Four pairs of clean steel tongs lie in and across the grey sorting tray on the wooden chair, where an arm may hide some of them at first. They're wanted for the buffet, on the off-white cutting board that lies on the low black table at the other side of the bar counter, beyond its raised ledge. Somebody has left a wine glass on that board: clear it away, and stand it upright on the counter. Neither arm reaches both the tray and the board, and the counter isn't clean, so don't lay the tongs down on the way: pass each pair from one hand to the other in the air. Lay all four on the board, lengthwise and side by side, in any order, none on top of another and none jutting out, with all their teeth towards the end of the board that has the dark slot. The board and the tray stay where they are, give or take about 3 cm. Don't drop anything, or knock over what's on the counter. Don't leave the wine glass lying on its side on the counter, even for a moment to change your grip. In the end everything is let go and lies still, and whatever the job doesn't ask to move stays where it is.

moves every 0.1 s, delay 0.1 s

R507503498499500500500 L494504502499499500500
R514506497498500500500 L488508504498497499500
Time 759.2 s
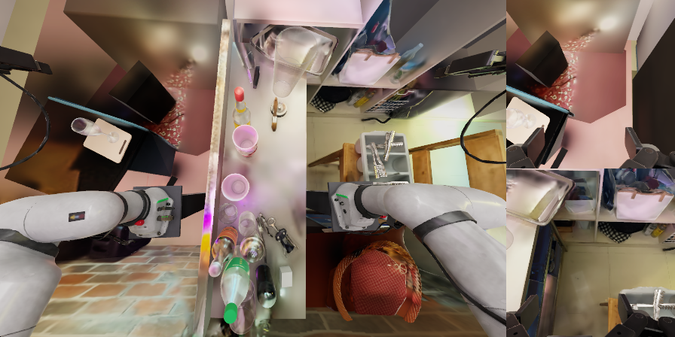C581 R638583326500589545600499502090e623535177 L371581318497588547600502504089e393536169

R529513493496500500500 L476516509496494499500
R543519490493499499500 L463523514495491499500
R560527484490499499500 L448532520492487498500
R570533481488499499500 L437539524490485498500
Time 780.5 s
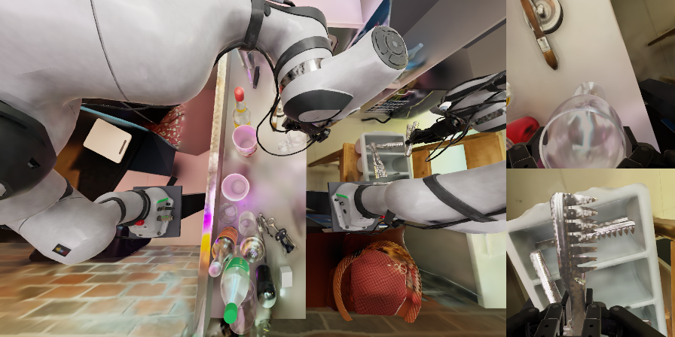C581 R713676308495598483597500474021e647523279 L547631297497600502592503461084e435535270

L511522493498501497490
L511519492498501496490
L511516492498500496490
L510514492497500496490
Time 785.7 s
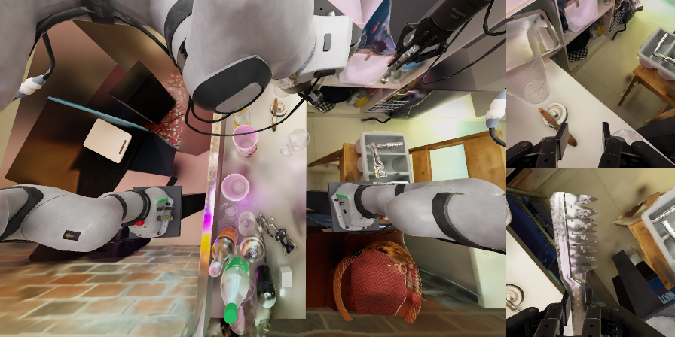C581 R624605352490599486581500441021e631509244 L541592317547583531562494422042e408512244

R409482480499513501490 L487487504506502501500
R410485476499513500490 L489488504505501501500
R411489472500513500490 L489488504505501502500
R411492470500513500490 L489488504505501502500
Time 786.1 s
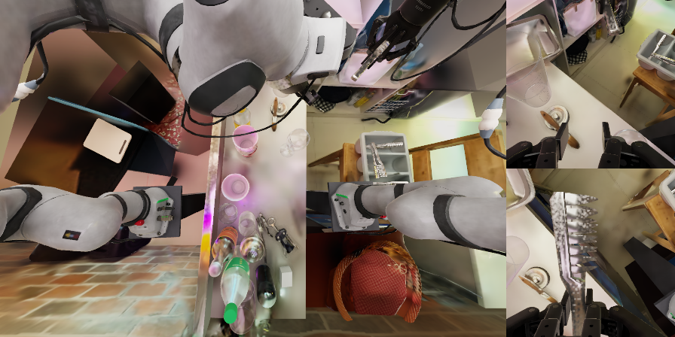C581 R593600348489598486574499432021e628509242 L539592317548581532560496420042e408512242

R415498467501512501490 L490489503504500501500
R419502464501512501490 L491492501503500501500
R432507463501511501490 L494496500
R444509463501511501490 L497500499
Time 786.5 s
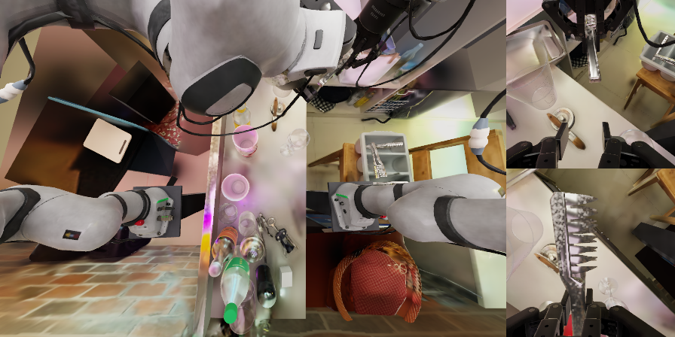C581 R570599341488598488568499427021e625509241 L537589318548580535559499420042e407511240

R461508469500509501490 L500502500
R473505475500508501490 L502503500
R486501483500506501490 L503502501
R493499488501505501490 L503502501
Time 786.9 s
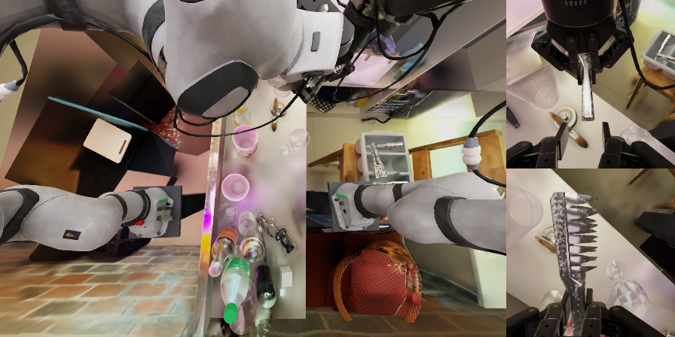C581 R554603333488599488563499422021e623509240 L536589318547580536560501420042e406511238

R497498490501504501490 L503501500
R498497491501504501490 L504501500
R498497490501504501490 L504501500
R498497490501504501490 L504501500
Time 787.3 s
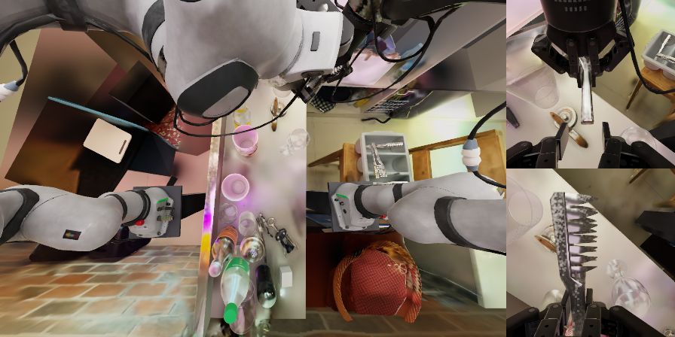C581 R554603333488599489562499422021e623509240 L536589318547580536560501420042e406511238

R498497491501503501490 L504501500
R498498493 L504501500
R499499496 L504500500
L504500500
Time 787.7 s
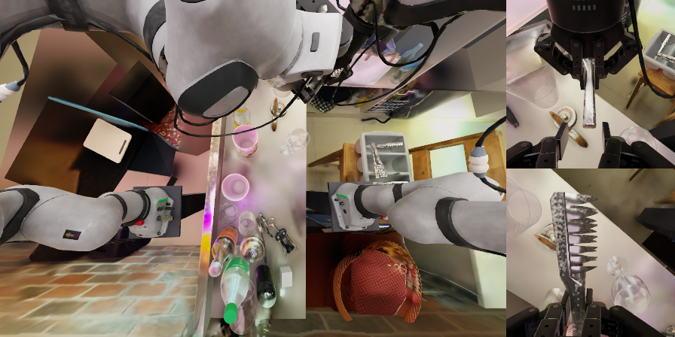C581 R553602331486599490560500420021e624509237 L536589318547581535560500420042e406511238

L503499500
R499501502 L502499499
R499501502
R499501502
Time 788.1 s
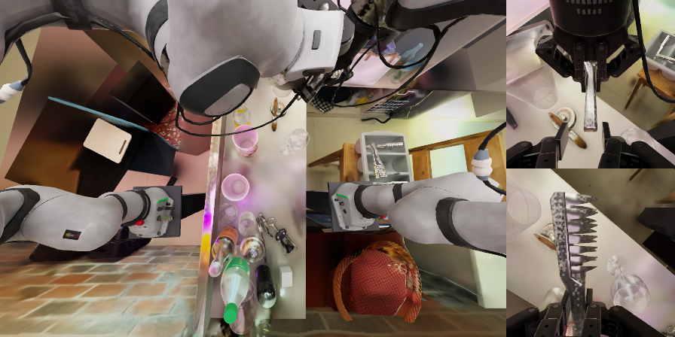C581 R553602330486599490560500420021e625509236 L537589319548581535559500420042e406511239

R499501502
R499501502
R499501502
R499501502
R499501502
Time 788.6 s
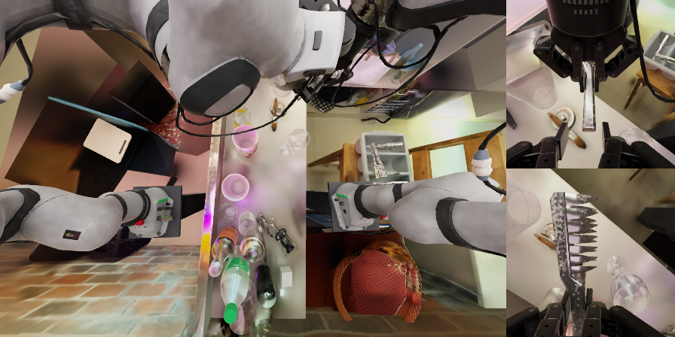C581 R553602330486599490559500420021e625509236 L537589318548581535559500419042e406511239

R499501502
R499500502499503500490 L496499501499497500500
R499500502499507500490 L493499502497494500500
R499499502499514500490 L487497503493487498500
R500498501500520500490 L481496505490481497500
R501498499500528500490 L474494507486474496500
R503498497500533500490 L467491509484468496500
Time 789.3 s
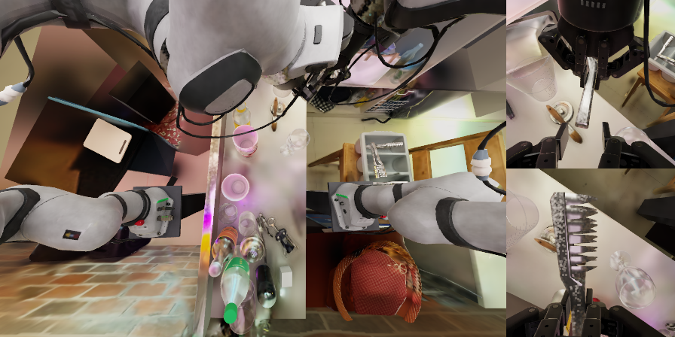C581 R552602331484598491547500412021e625509236 L535590318545583533566493425042e406511239

R505497494501536499490 L465489510483464495500
R507496492501538499490 L465488510483462495500
R508494491502534500490 L469489510482461495500
R509494491502530500490 L473491510481461495500
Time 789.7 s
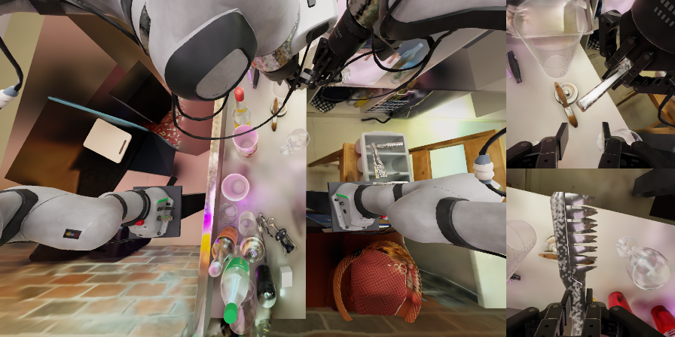C581 R551602332483598496513498401021e624509234 L528589320538587530586479453042e405510237

R509494491502523500490 L478492510481461494500
R509495492502518500490 L483493510480461494500
R509496494502511500490 L489495511480461494500
R508497495502506500490 L494496511479462494500
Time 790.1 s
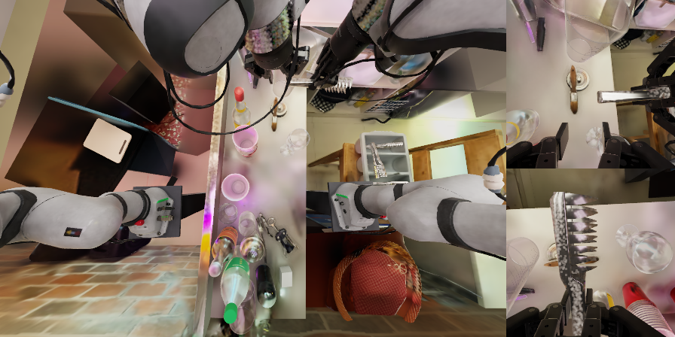C581 R551601331482598500490498401021e625509230 L522587322531591526595470492042e405510237

R508497495501503499490 L501499512479462493500
R507497495 L506501513478462493500
R507497495 L509502513478462493500
R507497495 L511502513477462493500
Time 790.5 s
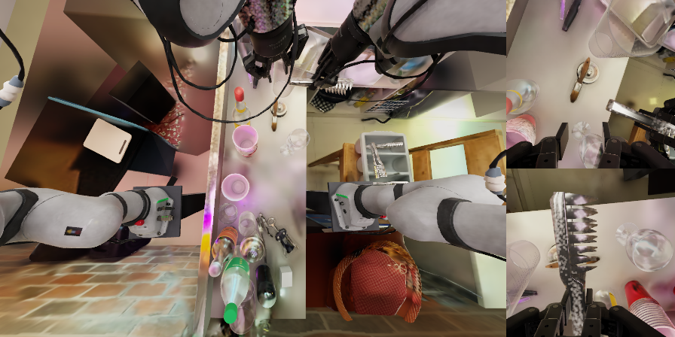C581 R551601331482598501487498401021e625509229 L521586324528594519589468532042e406511242

R507497495 L513502514477462493500
R506498495 L514501514478462493500
R504498496 L515501513478462493500
R502499497 L517502511478462493500
